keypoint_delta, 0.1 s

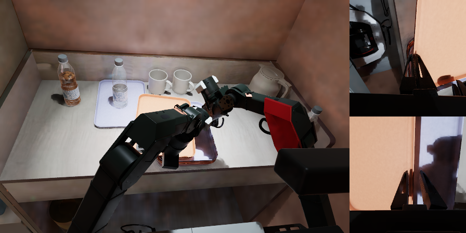R 162 600 568, -28 89 35, 95 30 1, 17. L 53 612 420, -16 95 26, -1 -26 96, 2. Camera 719, 10 71 70, 99 -14 0

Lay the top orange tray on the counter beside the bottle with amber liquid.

R509466484503498511513497514 L500500500500501496500499504
